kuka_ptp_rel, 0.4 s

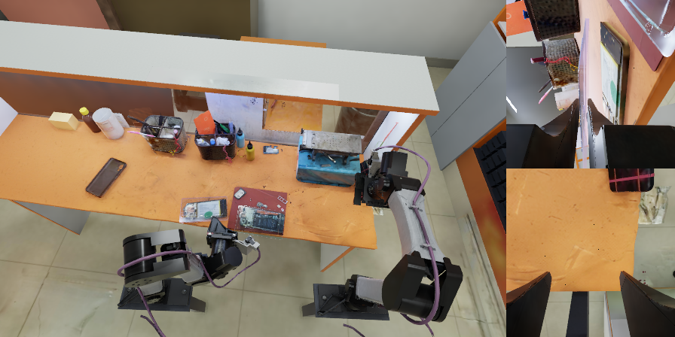R joints -11 80 62 -48 -2 -5, 287 -361 132, 40 -3 -91, -9 -100 0, 64. L joints -72 103 15 51 -64 58, 232 143 55, 96 -4 -26, -26 4 -97, 7. Camera -81 -6 955, 51 2 -86, 4 -100 -1

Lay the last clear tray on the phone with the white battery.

R: GRIP(64.0)
L: PTP_REL {A1 -0.08, A2 4.71, A3 0.01, A4 4.57, A5 -0.23, A6 0.01}
L: GRIP(0.9)
